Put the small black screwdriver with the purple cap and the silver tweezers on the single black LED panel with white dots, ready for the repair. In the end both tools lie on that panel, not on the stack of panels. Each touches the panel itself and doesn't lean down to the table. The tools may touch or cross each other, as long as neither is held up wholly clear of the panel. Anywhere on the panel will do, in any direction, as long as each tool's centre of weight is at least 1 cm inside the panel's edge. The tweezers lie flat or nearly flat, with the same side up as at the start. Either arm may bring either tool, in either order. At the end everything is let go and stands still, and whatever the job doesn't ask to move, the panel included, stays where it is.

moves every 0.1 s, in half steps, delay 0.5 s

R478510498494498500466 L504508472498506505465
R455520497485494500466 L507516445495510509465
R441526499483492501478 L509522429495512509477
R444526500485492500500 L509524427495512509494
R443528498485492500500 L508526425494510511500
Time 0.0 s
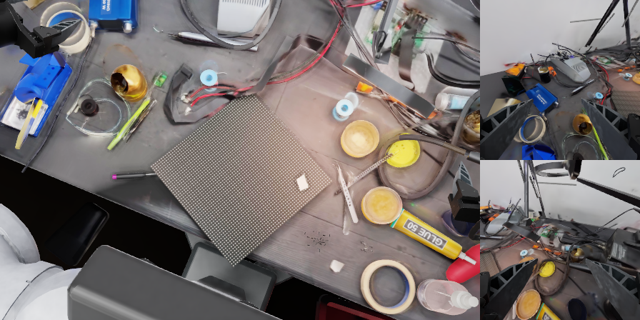C577 R590662285513556582599497486079e578599160 L428663354557557559571502430079e376622240

R459518500489494500500 L505518448497506508500
R458520498489494500500 L506518448496508506500
R454528498487494499500 L509522438495510509500
R441532499485492500500 L511528428495512509500
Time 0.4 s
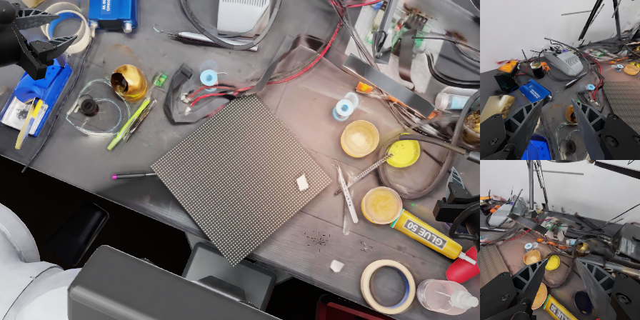C577 R583666285512564576599495489045e580598162 L430666344558561554566504425045e376620234

R457520501489492500500 L507518449496508506500
R460520502489492500500 L507522449494506507500
R461528501487494499500 L511528439495510509500
R451532501485492500500 L514534429495512509500
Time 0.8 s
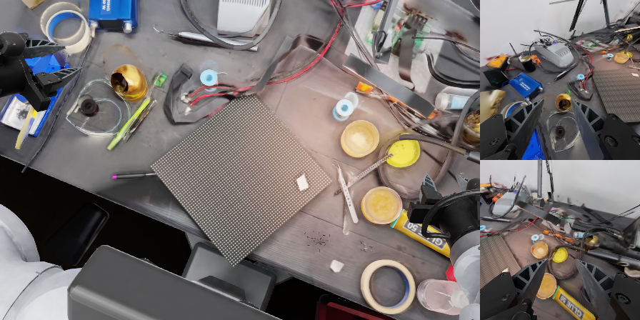C577 R575671284510570570600495492045e585597167 L431670333557566549561506421045e376616227

R464522502490492498500 L510524450496508506500e517502467
R470524502488492498500 L511524452494508507500e520508470
R471532497485492500500 L515528448496508506500
R469534498484490498500 L516534439495510509500
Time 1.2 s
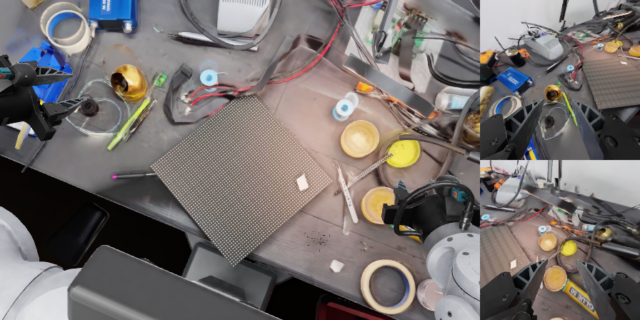C577 R566677283507577564600494495045e591594177 L433674322556571543555507417045e377612221

R471536497480490498500 L516542439492514512500
R471540499476490499500 L517544443491518515500e507504491
R477536503475488497500 L517542452491518515500e504516500
R483532501475488497500 L518534466494516511500
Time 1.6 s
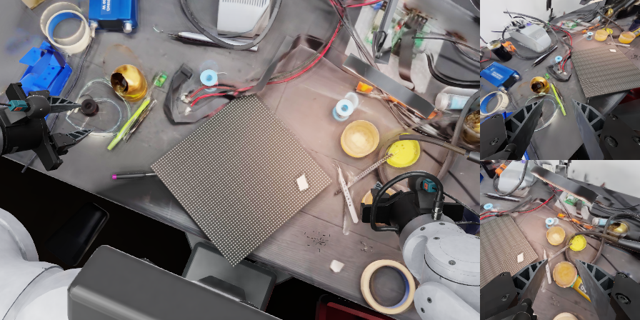C577 R560682283505582557600494500045e597591191 L435680311555575537549508413045e379611215

R488526503477488497500 L516530476493518514500
R490524502475488497500 L514526481493520514500
R493520503476490499500 L513520490493520514500e485518543
R495518504478490498500 L510520492493520514500e486520545
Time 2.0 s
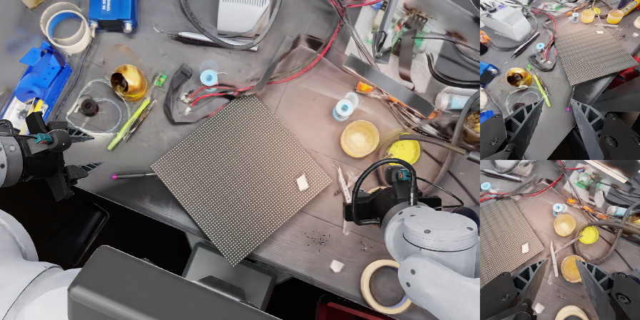C577 R554690282502590544600495506045e599588208 L437689299550582527538507408045e380609214

R497516503476490499500 L510516498495518513500
R497514503476490499500 L507516497493518514500
R500508506487494499500 L506508500495512509500
R498508505490494498500 L504508500499510507500
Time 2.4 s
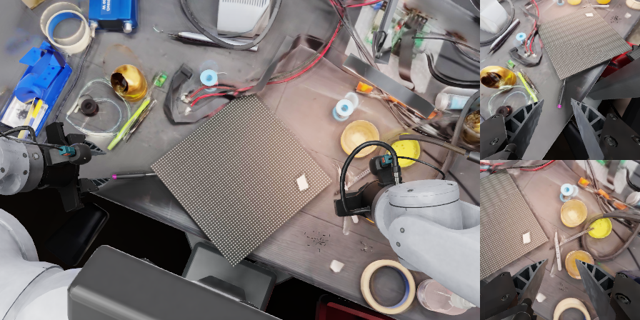C577 R552695281500596527599496514045e598586222 L439695294544588517526505404045e377610220

R497510499488494498500 L502510499497508508500
R499510503489494500500 L504510498497510508500
R499510503491496499500 L503508503498508505500
R499512503493498499500 L503508501498506505500
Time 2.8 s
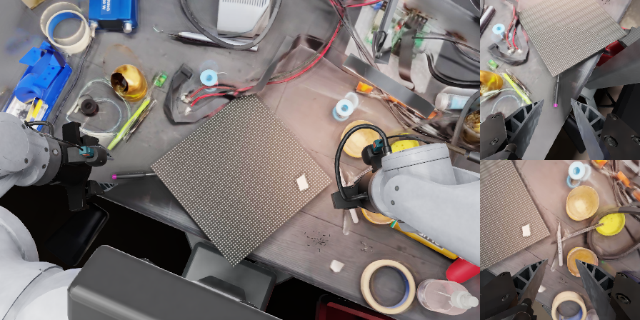C577 R551698281499599511598498520045e596585231 L441698293537592508514502401045e374613229

R498510501494498500500 L503506501497504503500
R500506500
hold
hold
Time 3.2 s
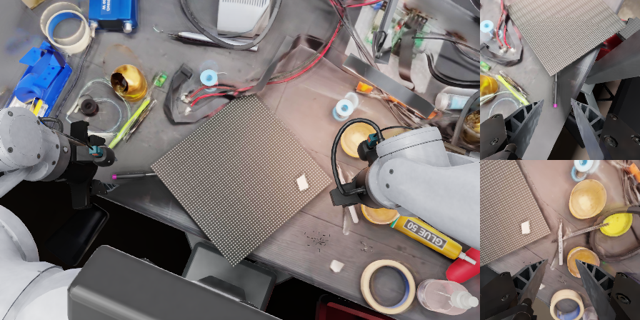C577 R551700281500600503597500523045e594585236 L441700293533594504508501400045e373613236

hold
R494524502500498500476 L502524506500500500483
R489542505500498500476 L502542510500502500483
R489536500500500500486 L501534508500502500490
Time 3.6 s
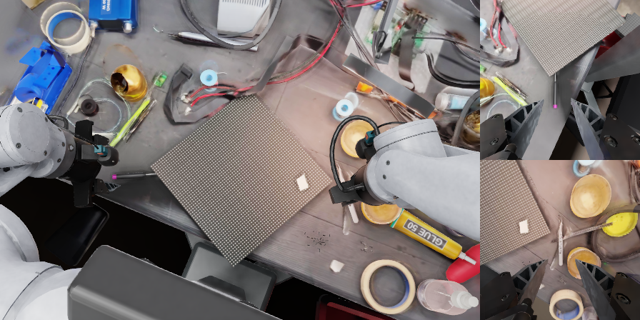C577 R551701281500600500597500524045e593585239 L442701293531595502506500400045e372614239

R494530500 L505526507
R498528501 L509526505
R500528500499498498500 L510526502
R499524498 L508522503
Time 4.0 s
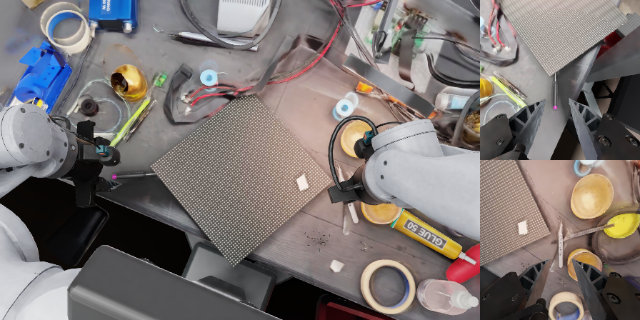C577 R551704281500600500597500525028e593587240 L442704293531595501506500400034e372615240

R498520501 L505518502
R499512498 L503510503
R500510500 L503508503
R500510500 L503510503
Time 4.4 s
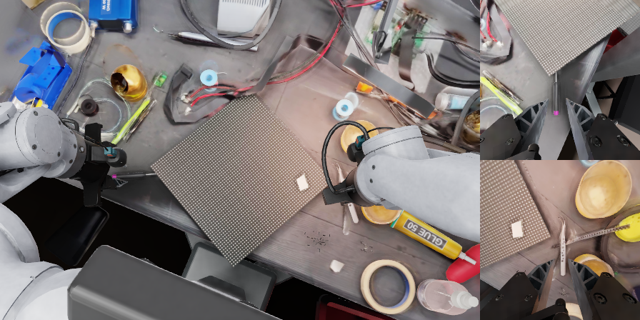C577 R550710282500600500597500525021e591591243 L443710294531595501505499400029e373618243

R500512500 L504512500
R500514500 L505512502
R500512500 L505510502
R500508500 L503506503
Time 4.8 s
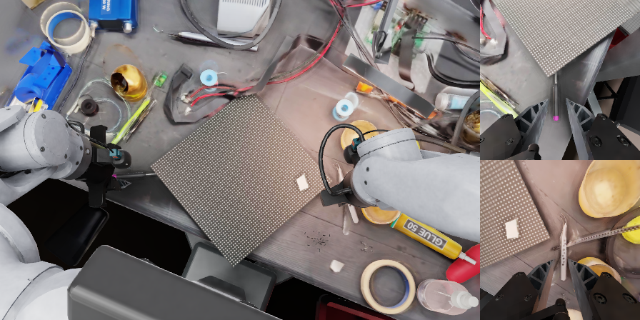C577 R549713281500600500597500526021e591593245 L444713294531595501505499400029e374620244

hold
hold
hold
hold
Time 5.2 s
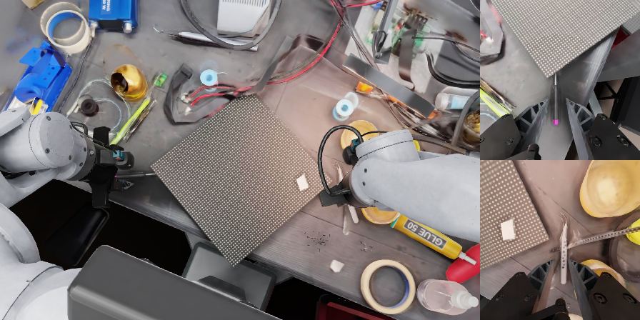C577 R549715282500600500597500525021e590594245 L444715294531595501505499400029e375621244

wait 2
R502502499 L500502500
R500504500 L500504500
R500504500 L500504500
R500504500 L500504500
R500506500 L500506500
R500506500 L500506500
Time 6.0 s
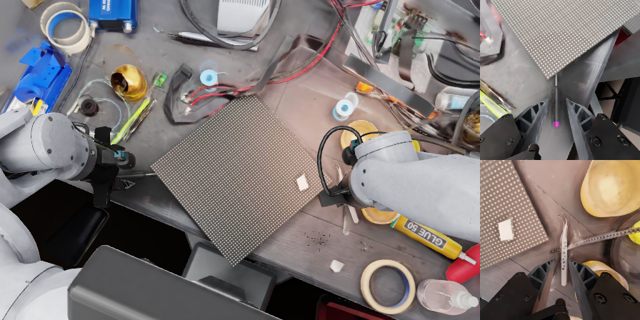C577 R549716282500600500597500526021e590594246 L445716295531595501505500400029e375622244

R500506500 L500506500
R500500500 L500500500
L500500500
hold
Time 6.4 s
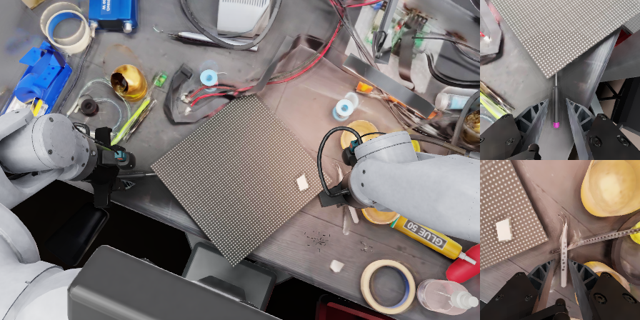C577 R549717282500600500597500525021e590595246 L445716295531595501505500400029e375622244

hold
L499500498500500500495
R500500500 L499500498500500500495
R500500500500500500480 L499500498500500500473
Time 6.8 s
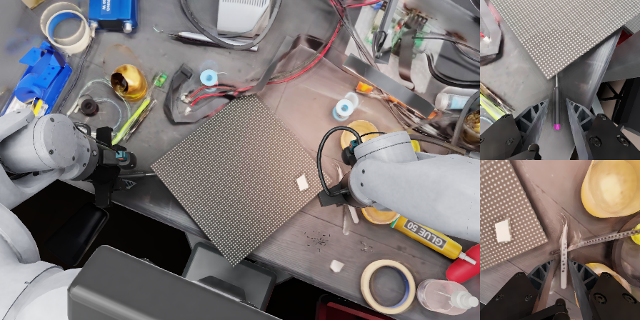C577 R549717282500600500597500526021e589595246 L445717295532595502505500400029e375622245

R500500500500500500480 L499500498500500500475
R500500500500500500490 L499500498500500500487
R500500500500500500490 L500500500500500500491
R500500500500500500490 L500500500500500500491
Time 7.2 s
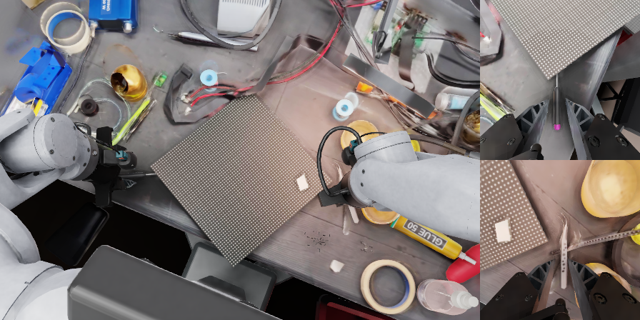C577 R549717282500600500597500526021e589595246 L445717295531595502505500400026e375622245

L500500500500500500491
R500498500 L482498499
L465498499
R500486500 L470488500
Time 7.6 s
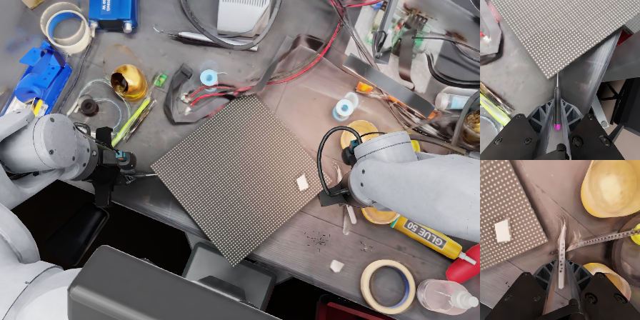C577 R549717282500600500597500526011e590595246 L445717295531595502505500400010e375622244

R500476500 L484478498
R495448504 L497450499
R490426506 L499428498
R492446512 L501450502
R498478512 L500484500
R502496504
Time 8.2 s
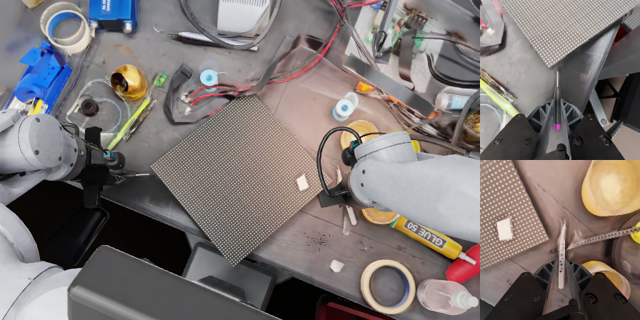C577 R549716281500600499597500526011e590594246 L440715295531595502505500400010e374619242

hold
hold
hold
hold
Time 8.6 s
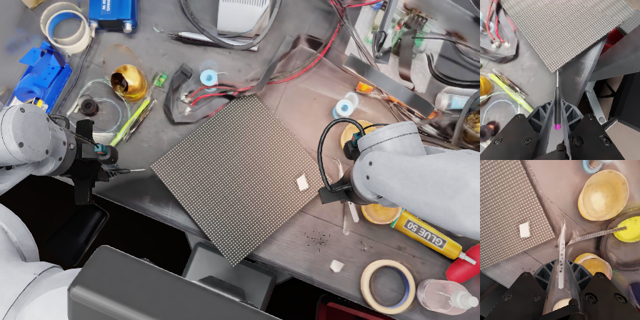C577 R548707282500600500597500526011e591589243 L440706295531595502505500400010e372615241

hold
R473492509 L529492501
R446486516 L557484502
R425488523 L578484506
R424496521 L582490509
R440500516 L564492508
R440506518 L565496510
R437510520 L569504510
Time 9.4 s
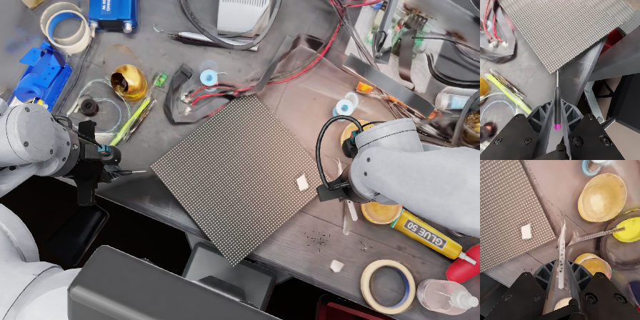C577 R545705283501600500597499524011e590589245 L443705294530595501506499400010e373616243

R442510516 L564504508
R452516514 L553510508
R460522512 L544516506
R465522510 L539516505
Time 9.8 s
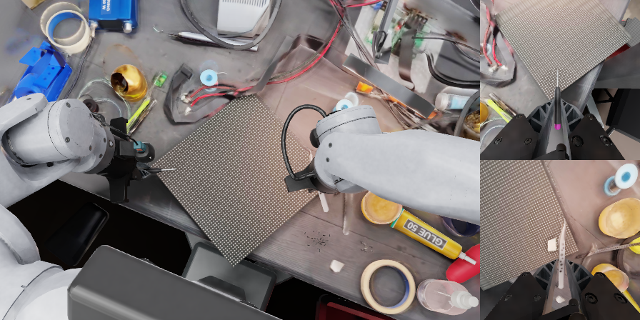C577 R533704287501600500597499525011e585590254 L456704294531595501505499400010e376623251

R471520508 L532512504
R476516506 L526510504
R482512503 L519506503
R488512503 L512508504e516518491
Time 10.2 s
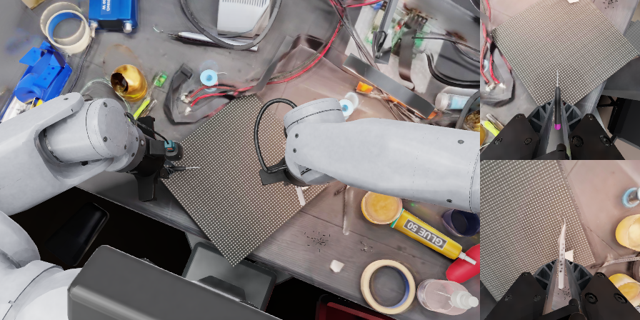C577 R523706290501600500597499525011e578594261 L467706295531595501505500400010e381631256

R493512503 L508510503e514518488
R494514502 L509512501
R494514502 L506512500
R494514500 L507512501
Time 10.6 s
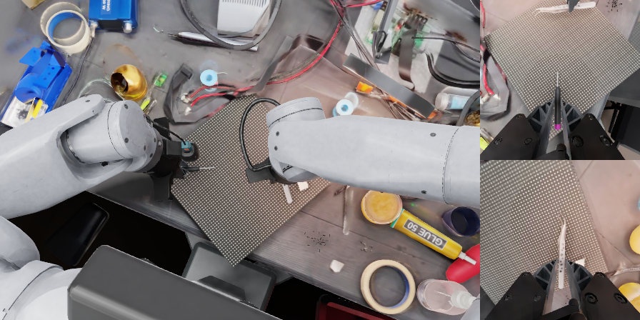C577 R518709291501600500597499526011e575597264 L472708296531595501505500400010e385636258

R494514500 L506510504
R496510502 L504506505
R498506501 L503502503e505506491
L502498504e506506493
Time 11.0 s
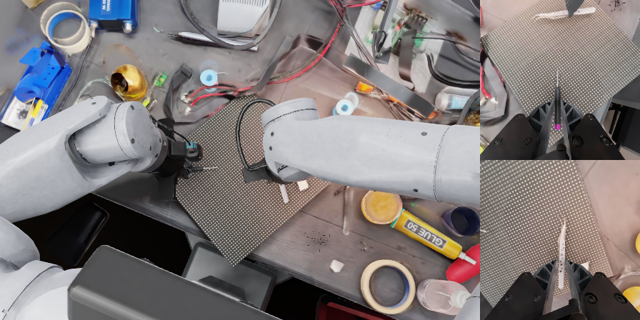C577 R517711292501600500597499526011e573599265 L474710296531595501505500400010e388638257

L503498501
hold
hold
R500500500500500500520 L503500501500500500521
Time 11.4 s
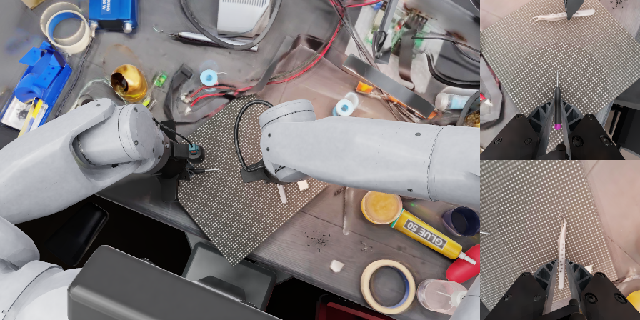C577 R516713292501600500597499526011e572600265 L474712296531595501505500400010e388639257

R500500500500500500520 L501500502500500500521
R500492500500500500516 L501492502500500500516
R500484500 L500484500
R513448499500500500520 L489450511502500499521
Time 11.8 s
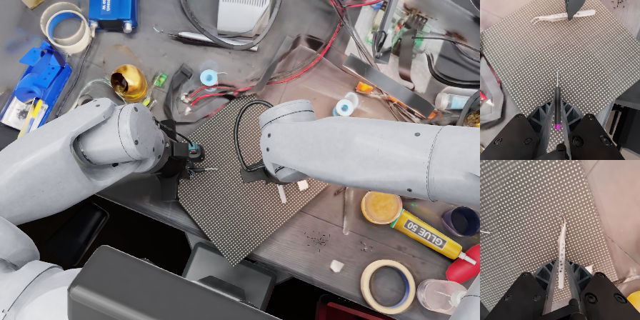C577 R516713292501600500597499526011e572600265 L474712296531595501505500400010e389640256

R526418500500500500520 L481420521502500499521e479476511
R545402503502500499526 L466408532503500501528e472466516
R556402500502500499516 L457408537502500499518
R539438501502502499509 L470446526503500501510
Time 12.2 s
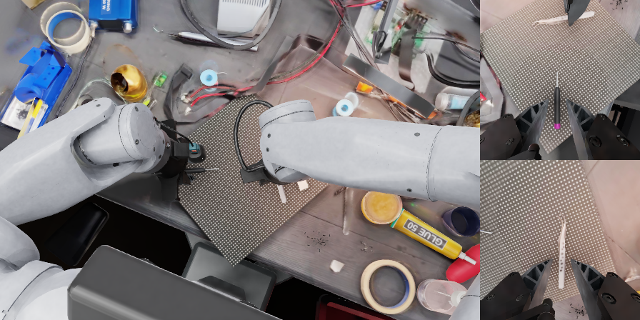C577 R516712292500600500597500526030e573599265 L475711296531595501505499400029e389640256

R518474506 L488484512
R502494499 L498500496
hold
hold
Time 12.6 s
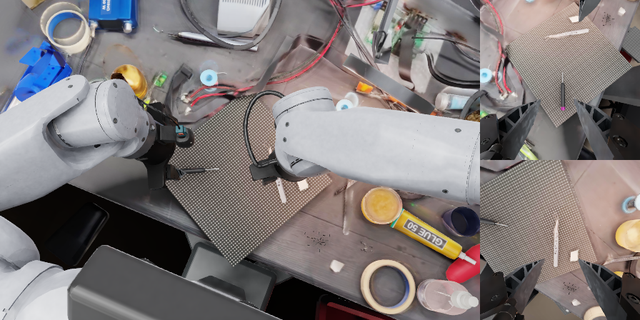C577 R521698290500600499597500526060e578590261 L470696300532595501505499400059e385635259

hold
hold
hold
hold
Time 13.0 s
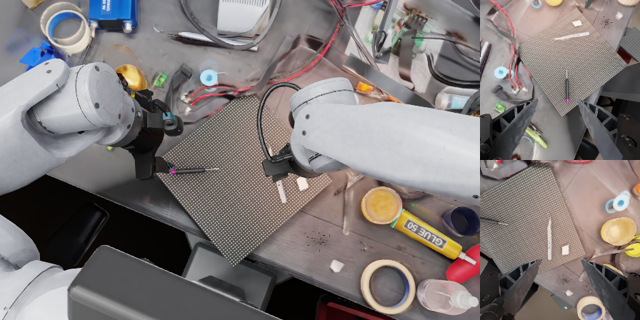C577 R524693291501600499597500525064e581586258 L468691302532595502505500400064e382632260

hold
hold
hold
hold
hold
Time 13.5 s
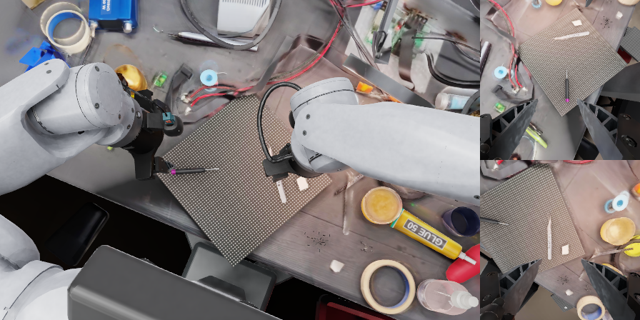C577 R524692291501600500597500525064e582585257 L468691302531595502505501400064e382632260

hold
hold
hold
hold
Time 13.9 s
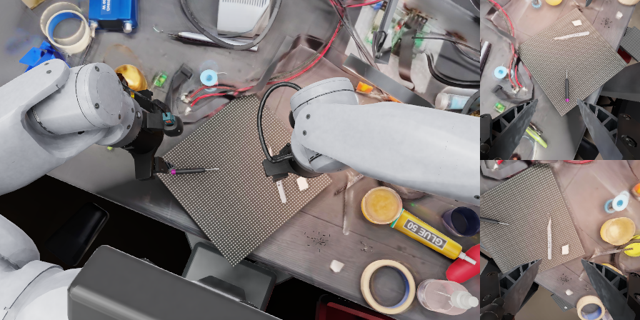C577 R524692291501600500597500525064e582585257 L468691302531595502505501400064e382632260

hold
hold
hold
hold
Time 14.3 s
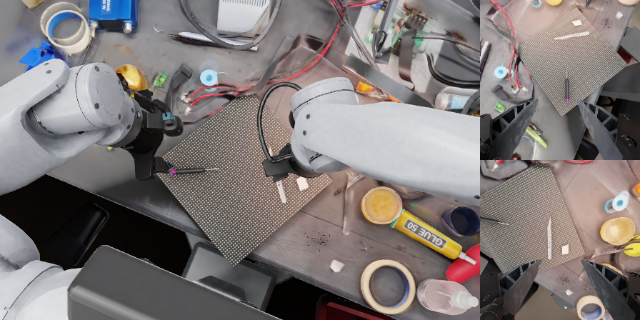C577 R524692291501600499597500525064e582585257 L468691302531595502505501400064e382632260

done
